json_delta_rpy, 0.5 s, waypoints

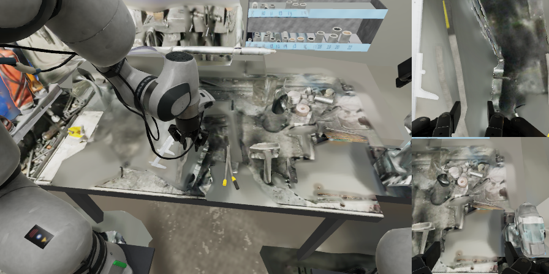R 355 -376 391, 48 1 -88, 0 -100 -1, 89. L 405 151 59, -1 1 -100, -12 -99 -1, 40. Camera -103 2 704, 65 12 -75, 13 -99 -4

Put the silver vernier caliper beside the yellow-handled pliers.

{"left": {"position": {"x": -12.4, "y": 123.2, "z": 0.3}, "rotation": {"roll": -0.4, "pitch": -0.5, "yaw": -8.4}}}
